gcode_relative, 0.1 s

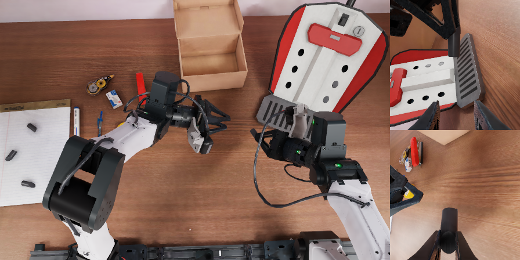R 276 -145 146, 50 62 -60, 6 -72 -69, 13. L 323 -58 141, -4 -96 -28, -43 27 -86, 29. Camera 18 25 913, 35 -1 -94, -3 -100 0

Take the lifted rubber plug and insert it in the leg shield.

T1 G91 G1 X0.8 Y-4.1 Z1.3 A-0.8 B-0.3 C-0.8 S0.0
T2 G91 G1 X-1.6 Y9.5 Z0.0 A1.2 B2.9 C3.0 S27.6
